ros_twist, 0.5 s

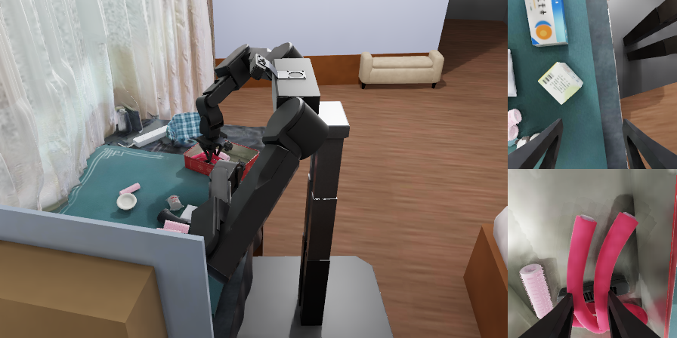R 378 -307 47, 3 -1 -100, 72 69 1, 31. L 283 90 117, -8 -25 -96, -95 31 -1, 61. Base. Camera 233 1224 1035, -1 -83 -56, -100 1 0

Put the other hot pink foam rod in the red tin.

right_twist: {linear: {x: -0.015, y: -0.001, z: -0.015}, angular: {x: -0.01, y: 0.04, z: 0.01}}
right_gripper: {position: 0.000}
left_twist: {linear: {x: 0.000, y: 0.000, z: 0.000}, angular: {x: 0.00, y: 0.00, z: 0.00}}
left_gripper: {position: 0.062}
cmd_vel: {linear: {x: 0.000, y: 0.000}, angular: {z: 0.000}}
